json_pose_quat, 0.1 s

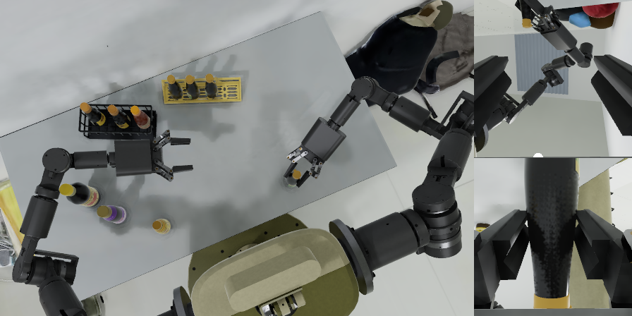R 233 -211 87, -43 73 -53, -86 -50 0, 35. L 393 58 243, -28 -93 -24, 96 -29 0, 63. Camera 121 34 1503, 17 -7 -98, -39 -92 0
{"right": {"position": [0.233, -0.211, 0.087], "rotation": [0.243, -0.759, 0.434, 0.420], "gripper": 0.035}, "left": {"position": [0.393, 0.058, 0.243], "rotation": [0.367, 0.633, 0.469, -0.495], "gripper": 0.063}}

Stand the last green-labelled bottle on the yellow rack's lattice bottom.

{"right": {"position": [0.232, -0.211, 0.092], "rotation": [0.244, -0.759, 0.434, 0.420], "gripper": 0.000}}
